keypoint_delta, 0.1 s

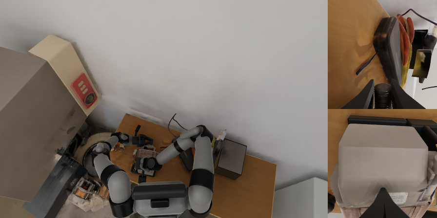R -137 1221 342, -3 97 23, -99 -6 11, 0. L -116 1288 525, 94 33 11, 34 -94 -7, 19. Camera 1366, -2 85 52, 100 2 0

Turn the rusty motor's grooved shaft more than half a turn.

R500500500500500500500500500 L499517497503469496516462494
